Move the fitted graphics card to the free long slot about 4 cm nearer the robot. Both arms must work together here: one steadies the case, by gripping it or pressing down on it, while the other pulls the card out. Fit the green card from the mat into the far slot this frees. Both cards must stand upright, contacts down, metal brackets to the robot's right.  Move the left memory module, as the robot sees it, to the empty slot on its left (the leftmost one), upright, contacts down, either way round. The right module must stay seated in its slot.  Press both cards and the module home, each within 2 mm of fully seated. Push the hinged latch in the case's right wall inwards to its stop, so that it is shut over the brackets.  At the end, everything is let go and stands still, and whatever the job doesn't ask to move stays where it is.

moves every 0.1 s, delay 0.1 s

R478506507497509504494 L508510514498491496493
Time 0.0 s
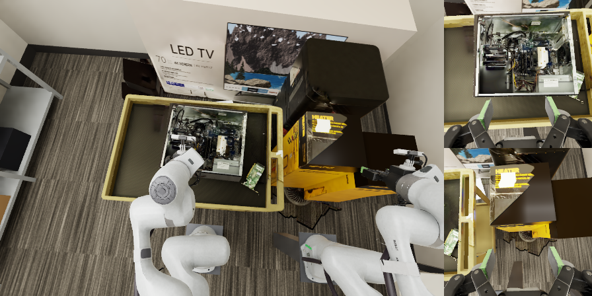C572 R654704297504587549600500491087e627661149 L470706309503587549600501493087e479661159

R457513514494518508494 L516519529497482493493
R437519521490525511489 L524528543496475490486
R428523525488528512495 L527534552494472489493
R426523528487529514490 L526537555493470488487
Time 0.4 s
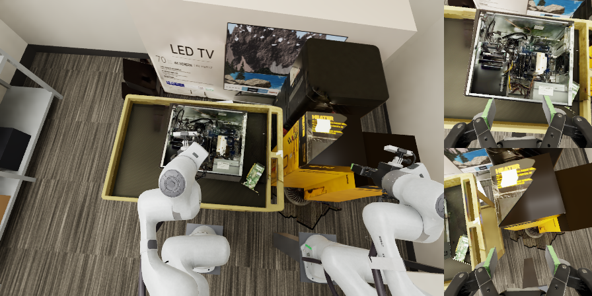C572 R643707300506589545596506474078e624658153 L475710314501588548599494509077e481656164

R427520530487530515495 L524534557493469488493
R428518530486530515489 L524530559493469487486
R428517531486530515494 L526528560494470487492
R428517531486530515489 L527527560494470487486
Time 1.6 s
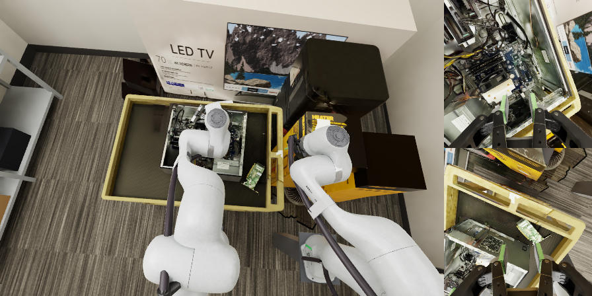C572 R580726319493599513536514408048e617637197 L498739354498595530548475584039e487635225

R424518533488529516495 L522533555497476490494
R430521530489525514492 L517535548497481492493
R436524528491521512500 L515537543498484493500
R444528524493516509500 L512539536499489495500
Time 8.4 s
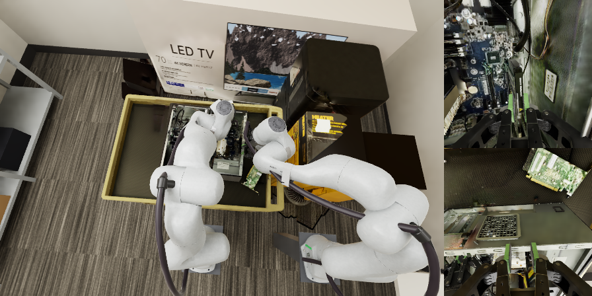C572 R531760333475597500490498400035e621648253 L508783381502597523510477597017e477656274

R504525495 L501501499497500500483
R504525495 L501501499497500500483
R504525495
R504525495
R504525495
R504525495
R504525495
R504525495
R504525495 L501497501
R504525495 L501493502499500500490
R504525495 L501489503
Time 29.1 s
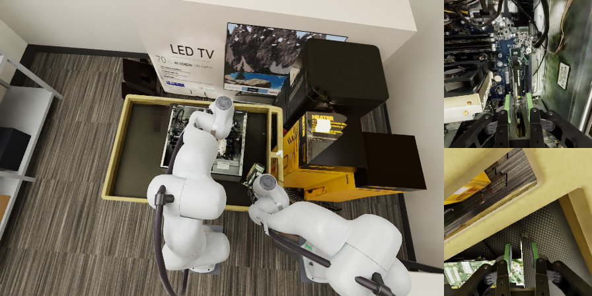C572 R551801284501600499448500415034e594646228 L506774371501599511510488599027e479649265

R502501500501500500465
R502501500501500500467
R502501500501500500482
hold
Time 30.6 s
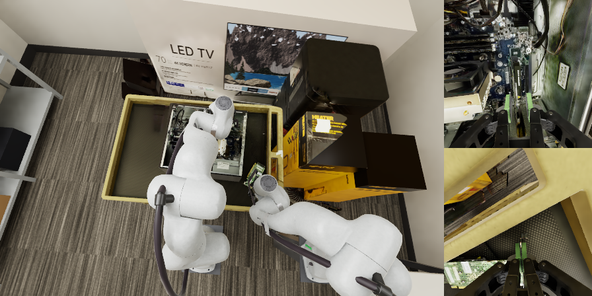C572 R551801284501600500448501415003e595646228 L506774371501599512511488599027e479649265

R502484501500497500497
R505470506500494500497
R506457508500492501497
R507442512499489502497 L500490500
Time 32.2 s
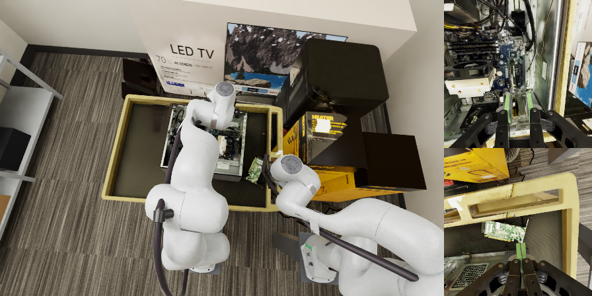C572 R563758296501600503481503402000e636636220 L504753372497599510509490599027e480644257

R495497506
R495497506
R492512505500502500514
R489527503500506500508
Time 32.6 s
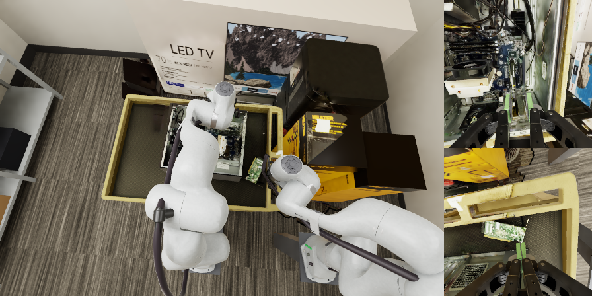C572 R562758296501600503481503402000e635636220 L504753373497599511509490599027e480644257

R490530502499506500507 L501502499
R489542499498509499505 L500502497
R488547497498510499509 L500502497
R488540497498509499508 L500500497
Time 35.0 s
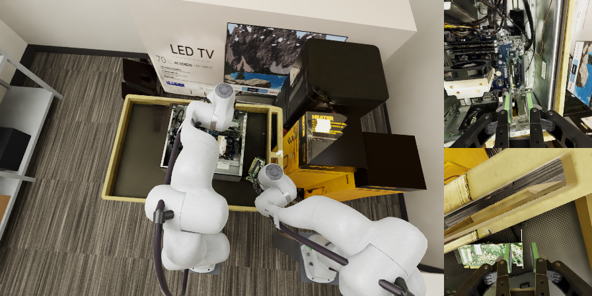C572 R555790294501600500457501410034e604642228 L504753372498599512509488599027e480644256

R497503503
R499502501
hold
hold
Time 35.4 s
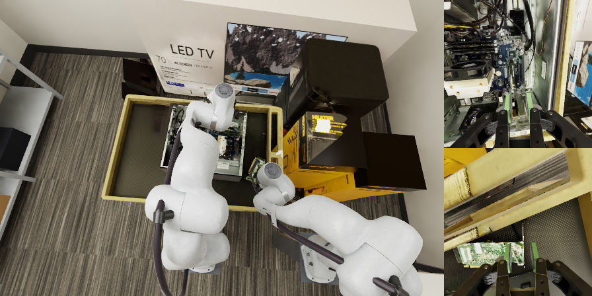C572 R555791295501600500458501409034e602643228 L504753372498599512509488599027e480644256

R500499498
R500498498
R500498498
R500498498
R500498498
R500498498
R500498498
R500498499
R501498499
R501498499
R501498499
R501498499
R501498499
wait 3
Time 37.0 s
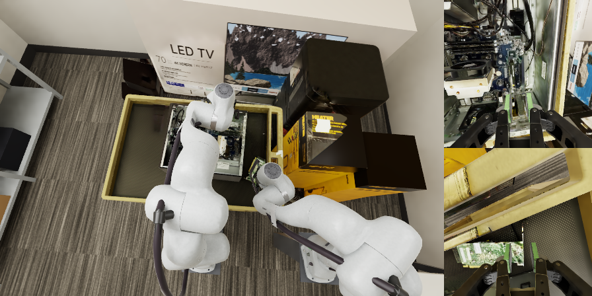C572 R555791295501600500458500409034e602643228 L504753372498599512509488599027e480644256

hold
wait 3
R502508498500501501500
R502515496
R502514498
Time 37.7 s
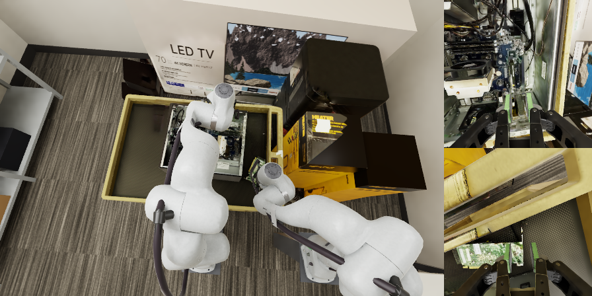C572 R555791294501600499457499410034e602643228 L504753372498599512509488599027e480644256

R501518499502501501500
R501520501
R501522503
R502522505
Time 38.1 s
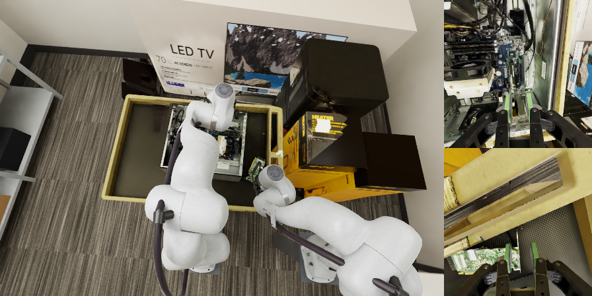C572 R555793291499600499455498411034e601643228 L504753372498599512509488599027e480644256

R502522508
R502520509
R501520509
R500520509
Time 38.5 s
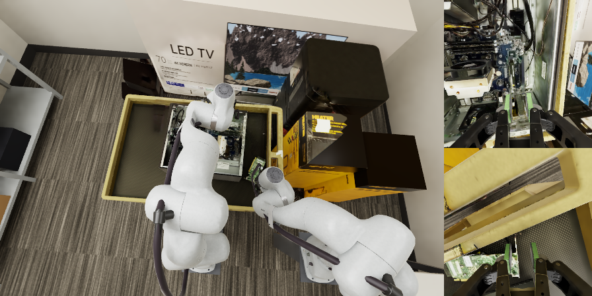C572 R556797290499600499455498411034e599644229 L504753372498599512509488599027e480644256

R500519510
R500516510
R500514510
R499511510
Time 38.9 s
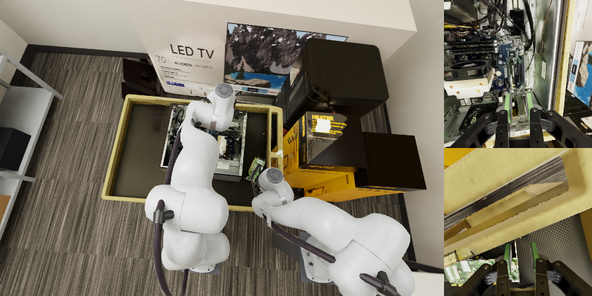C572 R556799290499600499455499411034e597645230 L504753372498599512509488599027e480644256

R498510510
R498510510
R498510510
R498510510
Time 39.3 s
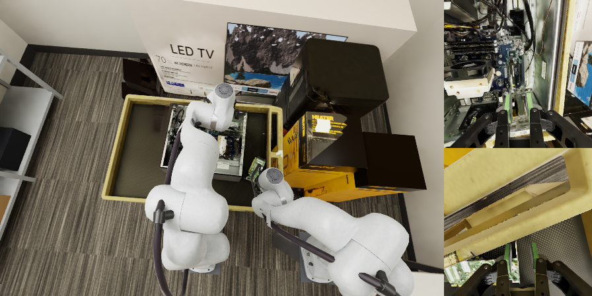C572 R556799291499600499455499411034e597646230 L504753372498599512509488599027e480644256

R499508508
R499505505
R499502502
hold
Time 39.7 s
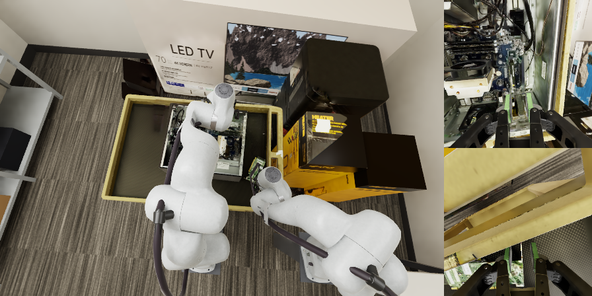C572 R556802293500600500456500410034e594647232 L504753372498599512509488599027e480644256

R499497498
R500496498
R500497498
R500497498
R500497498
R500497498
R500497498
R500497498
R500497498
R501497498
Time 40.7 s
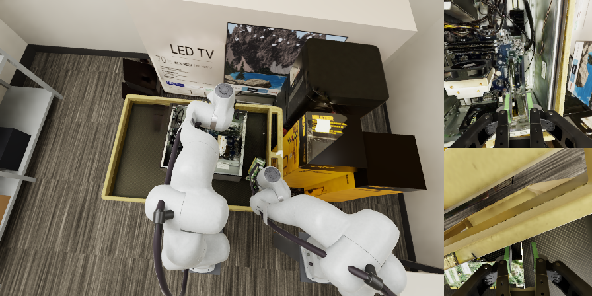C572 R555802293500600501456500410034e594648232 L504753372498599512509488599027e480644256

R501498497
R502499497
R503500497
R502500498
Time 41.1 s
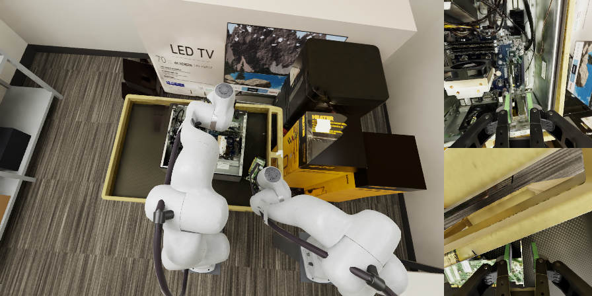C572 R555801293499600501456500410034e594647232 L504753372498599512509488599027e480644256

hold
R500500500500500500466
R500500500500500500466
R500500500500500500467
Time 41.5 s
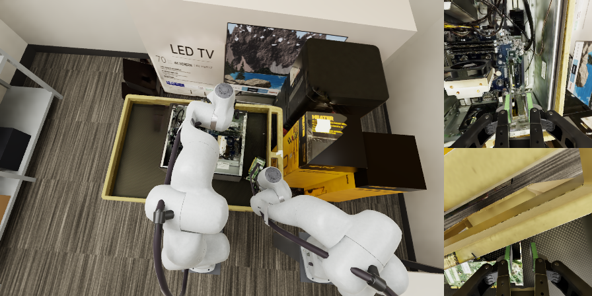C572 R556802293499600500456500410025e594647232 L504753372498599512509488599027e480644256

R500500500500500500483
hold
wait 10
R499495500500499500497 L500500500499500500507
R498490500500497500497 L500500500499500500507
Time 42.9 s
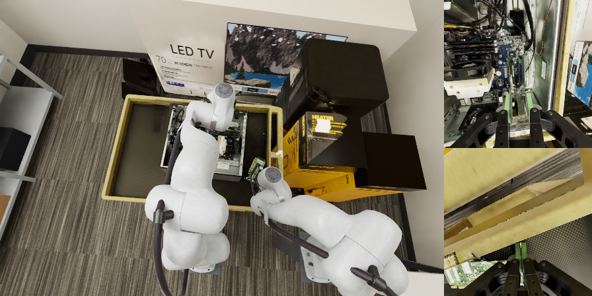C572 R556802293499600500456500410003e594647232 L504753372498599512509489599027e480644256

R497484500500495500497 L501500501499500500507
R496480500500494500497
R498470501500493500497
R500463501500493500497
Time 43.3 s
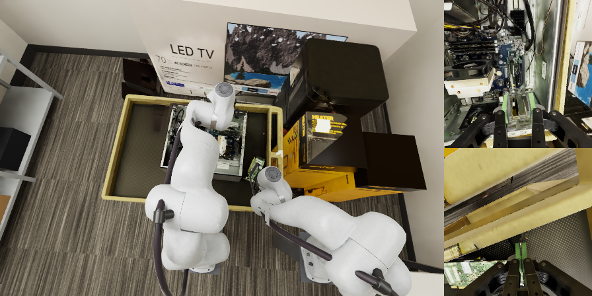C572 R555798293499600500459499409003e597646230 L504753372498599511509489599034e480644257

R503456502500494500497
R504451502501495500497
R506445504501494500497
R507442506501494500497
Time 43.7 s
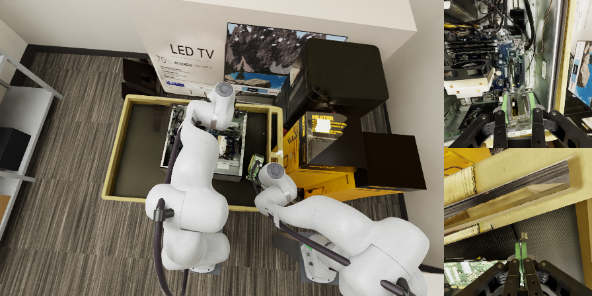C572 R555787294499600499466499406003e606641227 L504753373498599511509490599034e480644257

R509437509501493500497
R510434512501492500497
R510432516502491499497
R510432521503491499497
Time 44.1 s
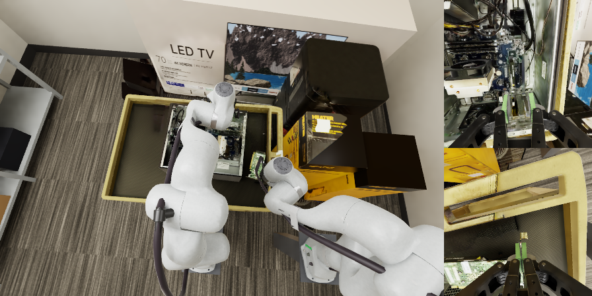C572 R557770294498600498475497403003e622637224 L504753373498599511509490599034e480644257

R509441525505488497497
R509450528507485495497
R507462530509481492497 L500493499
R505470531511479490497 L500486498
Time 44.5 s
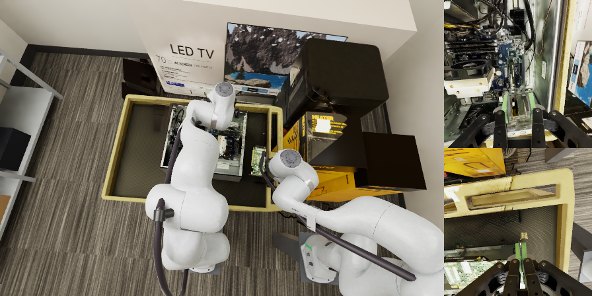C572 R559754297499600499488499401003e634636221 L504753373498599511509490599034e480644257

R502475531512478488497 L501477495499499500500
R499478531512477487497 L502468492497499500500
R497479531513476487497 L505465488494499500500
R496481533513476487497 L507464485492498500500
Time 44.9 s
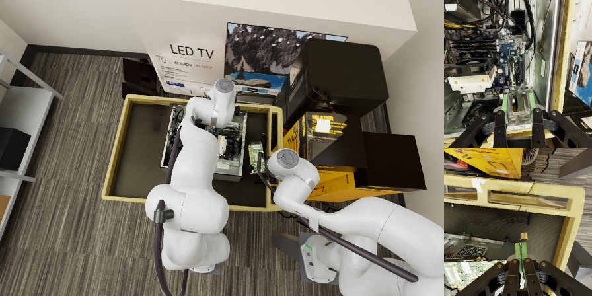C572 R560748303506600508512507401003e635635220 L504748372498600508509492599034e481644256

R495483534514475486497 L510467484490498500500
R495484534514475486497 L511470483488497500500
R493485534514475485497 L512473484486497499500
R492485534514475486497 L513474485486496499500
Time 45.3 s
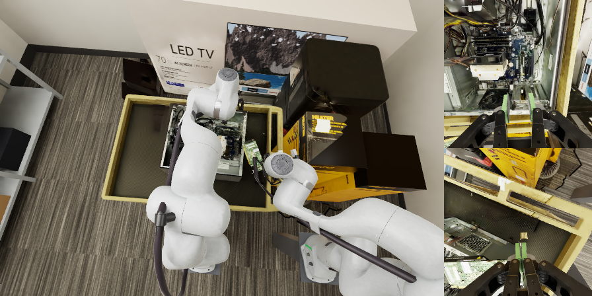C572 R560744308511597520538514408003e634635220 L507738367497600496508504600034e482643255

R490486535515475486497 L514477488485495499500
R489486536515474487497 L515480490485494499500
R487486536515474487497 L516481491484494499500
R487487534514474487497 L517482492484494499500
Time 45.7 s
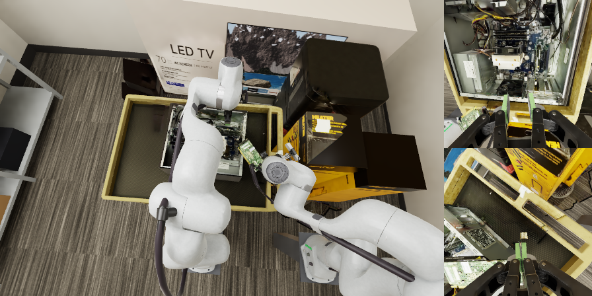C572 R560741314515593534561518423003e634635219 L510730360498598481506519598034e482645258

R487488533514474487497 L517481492485494500500
R487488532514474487497 L517481493485493500500
R487488531514473488497 L516483492486493500500
R488489531514473488497 L516486491487494500500
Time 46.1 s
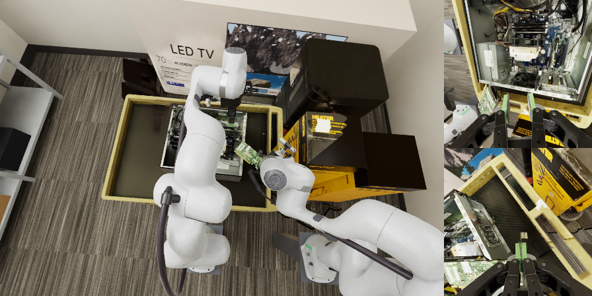C572 R558738320514587548581517444003e634635219 L514723355499594465503535593034e483649265

R489489531514473488497e488500499 L515491490489494500500
R491489531513474488497 L515495489491495500500
R492488530513474488497 L515500487493495500500
R491489530513474488497 L515503485495495501500
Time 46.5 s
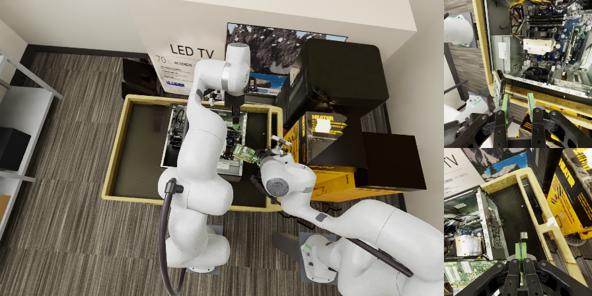C572 R556735326509580560594512470003e634635219 L519720350501589454502546589034e484652269

R489489528513473489497 L515507482497495501500
R489490527513473489497 L515512479498496502500
R491493522509481492497 L514517474499496502500
R494496516506489495497 L512519472500496502500
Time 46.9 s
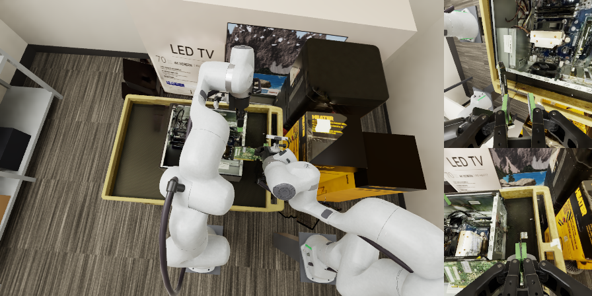C572 R554732331500572570600505496003e634635219 L524721346502586450501550586034e485653269

R494498512504494497497 L511520471502496502500
R493499511504496498497 L510519470502496502500
R494499510503497498497 L505514476503496503500
R494499510503498498497 L501509483503496503500
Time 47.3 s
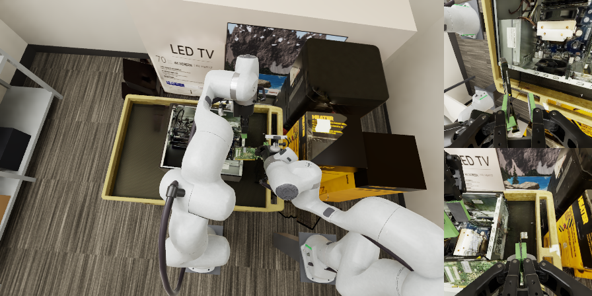C572 R554731332498571571600502501003e634635219 L528726341502585448502552585034e486651267

R495499510503499499497 L498505490503496503500
R495499509 L497504494503495502500
R495499507 L497504496503495502500
R496499504 L498505496503495501500
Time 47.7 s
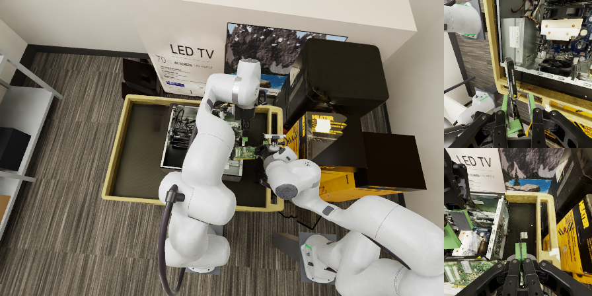C572 R553731334497569572600500504003e633635219 L529727337501586448501552586034e486649264

R497499502 L497504495502497501500
L496503495
L497502496
R502499499 L499501498
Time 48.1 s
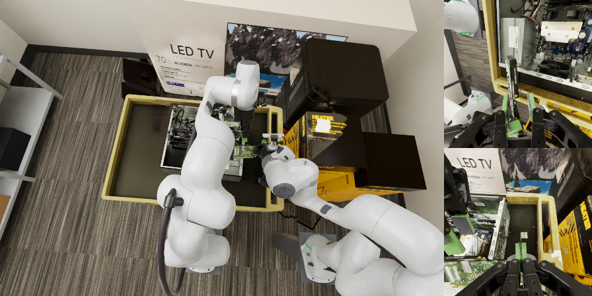C572 R552731335497569573600500503003e631635220 L529728337502587450498550587034e486647262

R502499499
R502499499 L502501501
R502499498 L502500502
R502499498 L502500502
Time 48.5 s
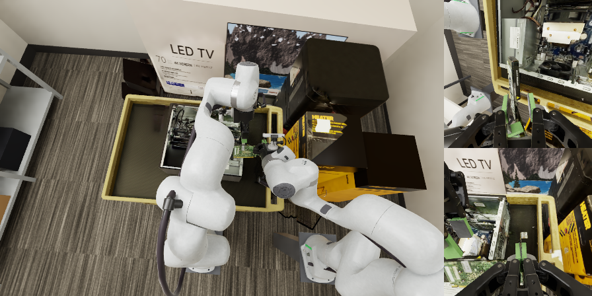C572 R552731335497568573600501503003e631635220 L528728336502587450498550587034e486647261

R502499498 L501500502
R502499498 L501500502
R502499498 L501500502
R502499498 L501500502
R502499498 L501500502
R502499498 L501500502
R502499498 L501500502
R502499498 L501500502
R502500498 L501500502
R502500498 L501500502
L501500502
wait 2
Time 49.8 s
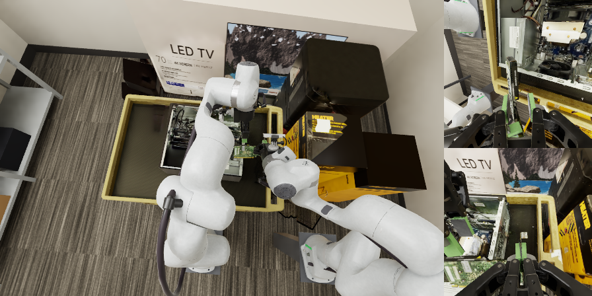C572 R553731335497569573600501503003e632635220 L529728336502587450498550587034e486647261

hold
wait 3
L501504494
L503509490
L502509490
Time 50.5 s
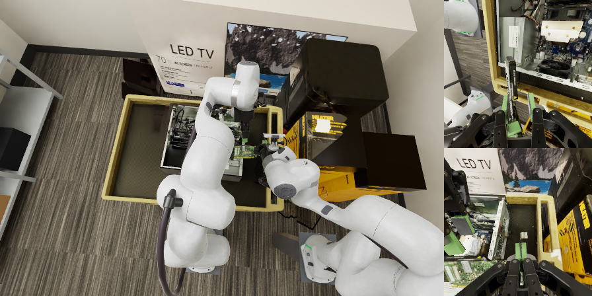C572 R553731335497569573600501503003e632635219 L529728336502587450498550587034e486647261

L503513488
L502514487500500501500
L502514488
L502513488
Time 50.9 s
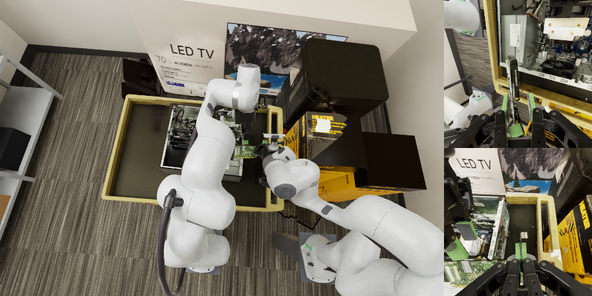C572 R553731335497569573600501503003e632635219 L530730334502586449499551586034e486647261

L501512488
L500510489
L498510488
L498509487
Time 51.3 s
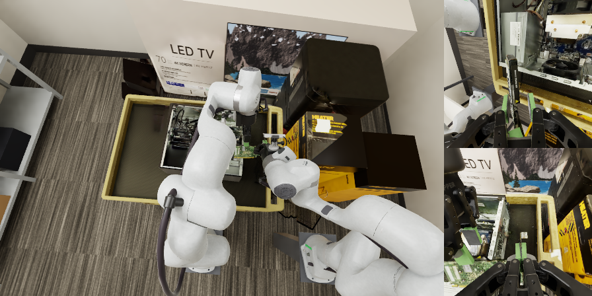C572 R553731335497569573600501503003e632635219 L531733333502585448499552585034e486647261

L497508488
L497505489
L496503490
L496501491
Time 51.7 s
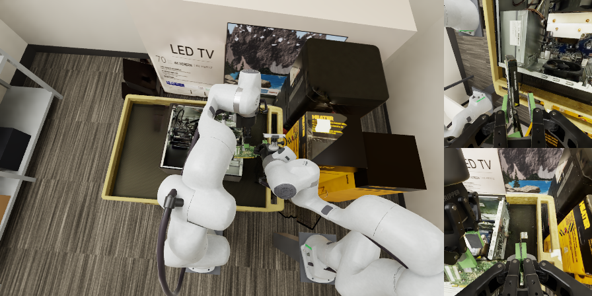C572 R553731335497569573600501503003e632635219 L531735332502585448499552585034e486647261

L496501492
L496501491
L496502492
L496503494
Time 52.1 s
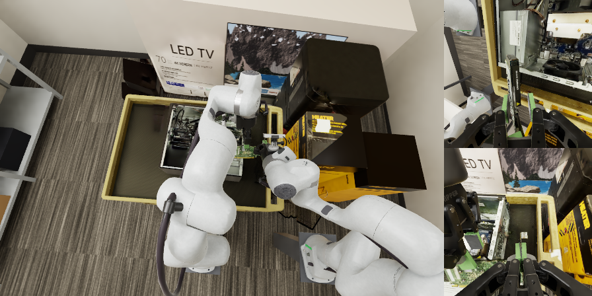C572 R553731335497569573600501503003e632635219 L531734331502587450499550587034e486645259

L497503497
L499503500
L501502502
L502501503
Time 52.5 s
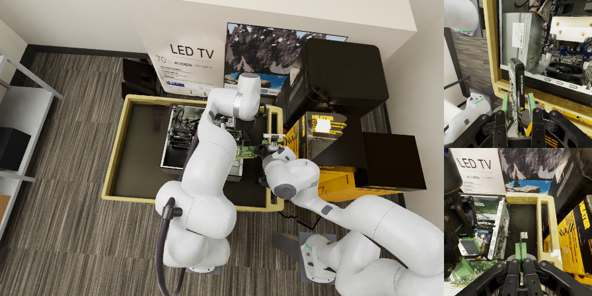C572 R553731335497569573600501503003e632635220 L530735329501587450497550587034e486644256

L502500503
L502500503
L502500503
L502500503
L502500503
L501500503
L501500503
L501500503
L501500502
hold
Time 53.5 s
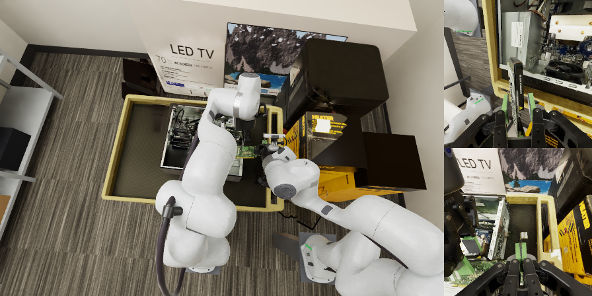C572 R553731335497569573600501503003e632635220 L531735330502587450498550587034e486644257

hold
hold
L499499499
L498499499
L498499499499501500466
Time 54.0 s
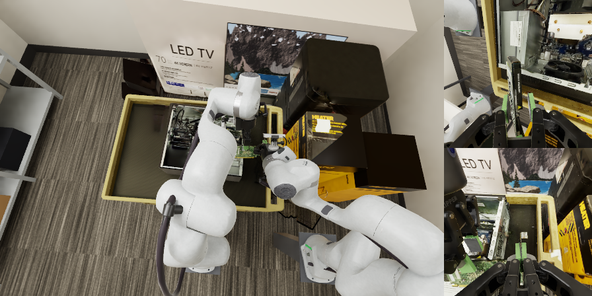C572 R553731335497569573600501503003e632635220 L531735330502587450498550587034e486645258

L498499498499501500466
L499499498499501500466
L499499499500500501481
L500499499500500501483
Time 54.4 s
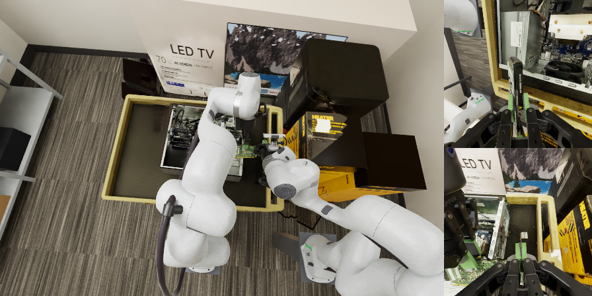C572 R553731335497568573600501503003e632635220 L531735330502586450499550586017e486645258

L500499499500500501483
L500499499500500501483
L500499499
L500500499
L500500499
L500500499
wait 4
R500501500499500500531
R500501500499500500531
R499501500499500500531
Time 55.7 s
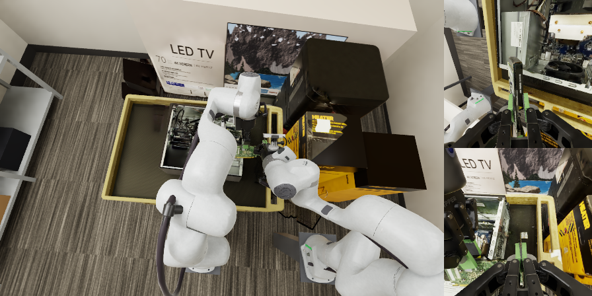C572 R553731335497568573600501503009e632635220 L531735329501586449499551586017e486645258

R499502500499500500518 L498500503
R499502499499500500506 L496500504
R500503499 L495500505
R500502499 L496500504
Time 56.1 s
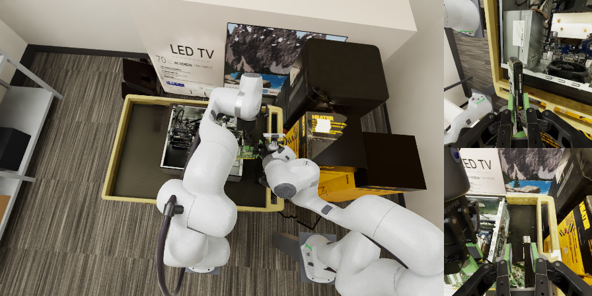C572 R553730335497569573600501503034e632635220 L532735329501586449499551586017e487645257

R500502500 L497500504
L499501503
hold
hold
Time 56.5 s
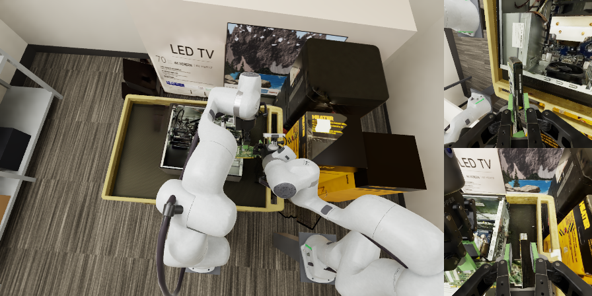C572 R553731335497569572600501503034e632635220 L530735330501586449498551586017e486645258

hold
hold
hold
R499497496
R500493493
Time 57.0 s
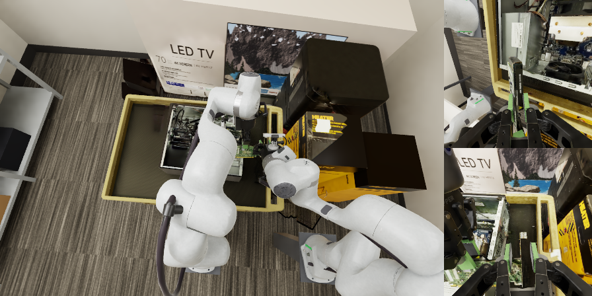C572 R553731335498569572600501503034e632635220 L530735330501586450498550586017e486645258

R500488487
R502483483
R504478479
R507474475
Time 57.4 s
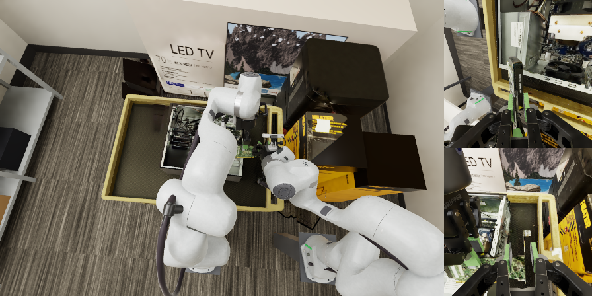C572 R551730334497569572600501503034e632635219 L531735330501586450498550586017e486645258

R510475474 L493500510504501499490
R512478473499500500500 L488500520509502499490
R516484479496500501500 L481500531513502499490
R518489485494501501500 L476499537516502499490
